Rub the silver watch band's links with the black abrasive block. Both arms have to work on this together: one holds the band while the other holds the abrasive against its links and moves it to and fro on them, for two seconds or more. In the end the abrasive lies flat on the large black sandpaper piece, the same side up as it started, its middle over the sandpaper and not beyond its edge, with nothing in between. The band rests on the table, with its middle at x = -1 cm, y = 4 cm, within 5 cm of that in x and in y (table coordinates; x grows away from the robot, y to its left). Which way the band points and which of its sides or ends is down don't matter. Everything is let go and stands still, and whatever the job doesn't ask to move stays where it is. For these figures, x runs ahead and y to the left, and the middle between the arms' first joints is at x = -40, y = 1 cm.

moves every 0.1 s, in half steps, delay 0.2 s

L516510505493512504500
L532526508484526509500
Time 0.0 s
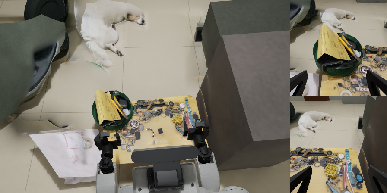C563 R558810372490533594599503510089e567802213 L439818360492538592600500509089e457802203

L545536516482532512500
L550542521483530511500
L534532513488518507500
L534532513488518507500
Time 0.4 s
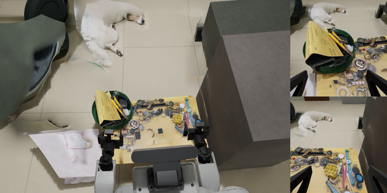C563 R558810372490533594599503510089e567802213 L449823364508547588599505488089e448803207

L545540516484524509500
L536536512488520507500
L527532517490518510500
L536540517486522512500
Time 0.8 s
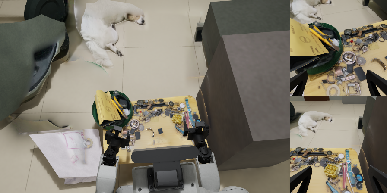C563 R558810372490533594599503510089e567802213 L458828366519554582596506474089e441805213

L537538509488520507500
L527532517490518507460
L533540519485522510460
L531538511486520508460
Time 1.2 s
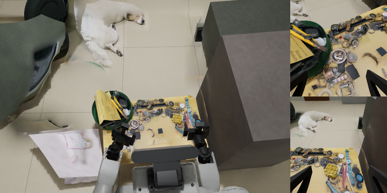C563 R558810372490533594599503510089e567802213 L464832369525560576592509462075e434806222

L527530520490518507467
L531540519488522511483
L528542510489518508495
L526534518490518507500
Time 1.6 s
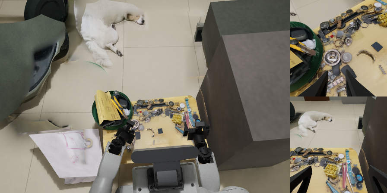C563 R558810372490533594599503510089e567802213 L474841372535569564584508446020e428807232

L531544519488522511500
L527542512487518509500
L519532522491518509500
L523540522489522508500
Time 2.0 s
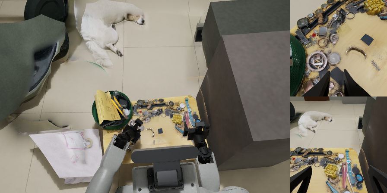C563 R558810372490533594599503510089e567802213 L482847375540575553574507433020e423807244

L521544514489518508500
L508532519493512508500
L510530515493512508500
L516540505489514506500
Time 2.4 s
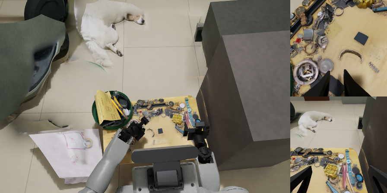C563 R558810372490533594599503510089e567802213 L487852378543579544565506425020e421806255

L509530509492510507500
L505522509496508505500
L502520508496508505500e507500521
L503522501493510504500e505498522
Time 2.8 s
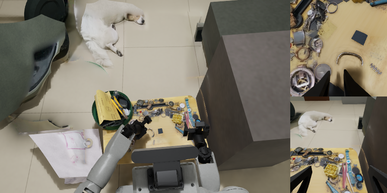C563 R558810372490533594599503510089e567802213 L491858380544583535557503418020e420805263

L504524500492510507500
L509518500493512504500
L503516505494512506500
L496514505496508505500
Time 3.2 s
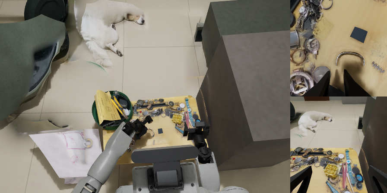C563 R558810372490533594599503510089e567802213 L493861379546585526550500413020e420804268

L491510505
L492510498
L493512492
L495512491
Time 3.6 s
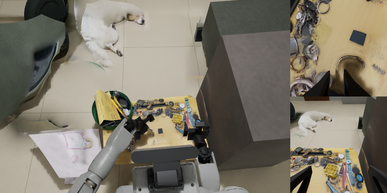C563 R558810372490533594599503510089e567802213 L493860382545585525548500412020e420803272

L495512491
L494510494
L495508496
hold
hold
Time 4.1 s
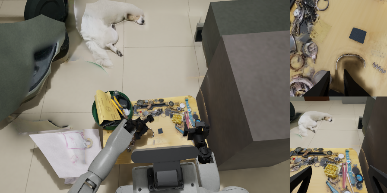C563 R558810372490533594599503510089e567802213 L493862381545586524548500412020e419803271

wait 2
L504516503
L507528505
L507526505
L512518505
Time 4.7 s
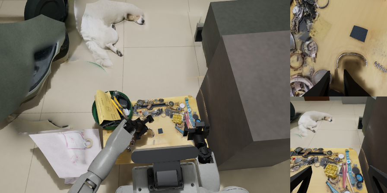C563 R558810372490533594599503510089e567802213 L491865381544587524548500412020e420803271

L510514506
L507516505
L505514504
L505512504
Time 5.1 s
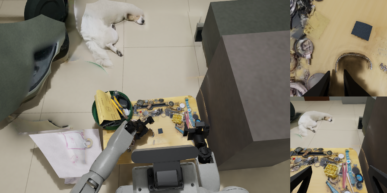C563 R558810372490533594599503510089e567802213 L492870381544587524548500412020e422804271

L505506504
L505506504500502500500
L505508504
L505506504
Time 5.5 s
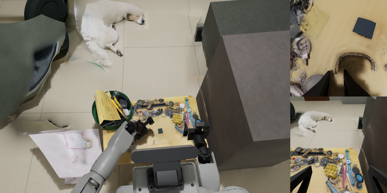C563 R558810372490533594599503510089e567802213 L493872381544587524548500412020e423804272

L505500504502502499479
L505496504502502499479
L503496505502500499492e510504497
L502498504e510504497
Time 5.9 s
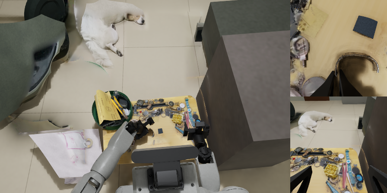C563 R558810372490533594599503510089e567802213 L493873381544587524547500412003e424804272

L505498502
hold
hold
hold
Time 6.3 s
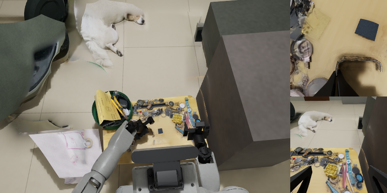C563 R558810372490533594599503510089e567802213 L493872382544586524547501412003e424805272

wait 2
R481520503492500498500 L501480497512500489497
R463542507483498498500 L501460497524500478497
R447554511481498499500 L499460485524500478497
R448552513486498499500e495512528 L491470480518500483498
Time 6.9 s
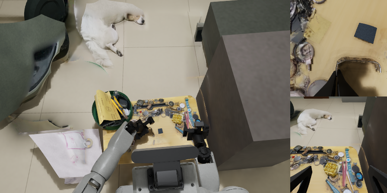C563 R555814372490539591599502510089e567803215 L495868383552580532547505412002e423805268

R449554512487498498500e501512527 L490468482519500485498
R470536507492498498500 L495474491512500489498
R474536507492500498500 L495476487512500489498
R462544509489500497500 L491472484517500486498
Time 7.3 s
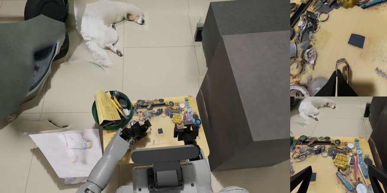C563 R544825374488547587599502512089e564805219 L494863379559569541548511413002e421806258

R444556510486498499500e489512531 L489466479520500482498
R459536509491498500500e502508524 L490488478510500490498
R471534509492500498463 L489490476511500492498
R471544509488500495463 L489480476517500486498
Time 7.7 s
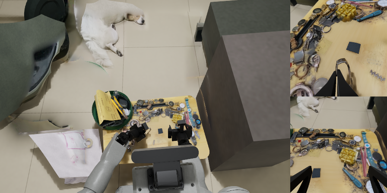C563 R535833375487554583599503513089e562806223 L492858376565559547549515414002e419805250

R452558508485498497477 L488470474520500482498
R458536507491498500500e497508524 L488490477510500490498
R466534509493500499500e503508526 L488496474510500490498
R466548509489498497500 L489486472517498486498
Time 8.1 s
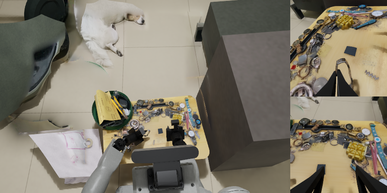C563 R528842376489561579599502512051e560808228 L491855371571547553550520416002e417804242

R460560510486498496500 L485482469521498484498
R464538506490498499500 L489496472510500490498
R466534505493500499500 L490498474509500491498
R473540505492500498500e504506528 L489492479514500488498
